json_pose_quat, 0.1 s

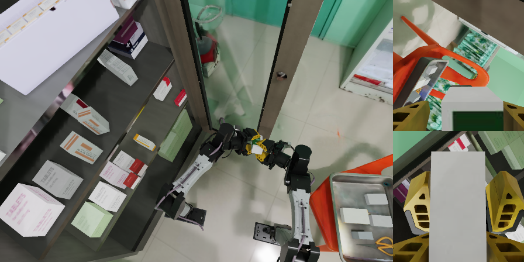R 323 -66 302, 39 90 -19, -58 7 -81, 35. L 360 -53 269, 36 -86 -37, 58 -10 81, 56. Camera -14 -2 1273, 34 20 -92, 23 -97 -13
{"right": {"position": [0.323, -0.066, 0.302], "rotation": [0.632, -0.678, 0.370, 0.060], "gripper": 0.035}, "left": {"position": [0.360, -0.053, 0.269], "rotation": [0.561, 0.740, 0.369, -0.034], "gripper": 0.056}}

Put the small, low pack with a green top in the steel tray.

{"right": {"position": [0.324, -0.088, 0.308], "rotation": [0.622, -0.687, 0.374, 0.014], "gripper": 0.000}, "left": {"position": [0.341, -0.018, 0.282], "rotation": [0.561, 0.742, 0.365, -0.038], "gripper": 0.057}}
